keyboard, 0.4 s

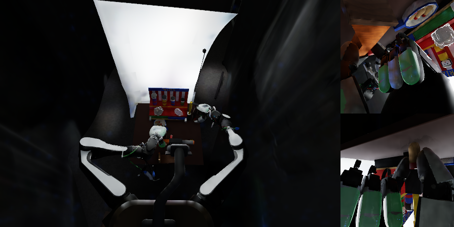R 183 1098 649, -86 42 -28, 31 1 -95, 13, tips 47 91 66, 47 53 70, 21 76 6, 35 74 -11, 48 72 -25. L -28 1059 463, 65 76 -4, 5 1 100, 20, tips 31 -93 72, 31 -46 74, 20 -73 13, 36 -71 1, 49 -73 -16. Camera 1123, 1 84 54, 100 -1 0

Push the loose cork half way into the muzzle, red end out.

R> d1 r29 s33 x13 L> x20
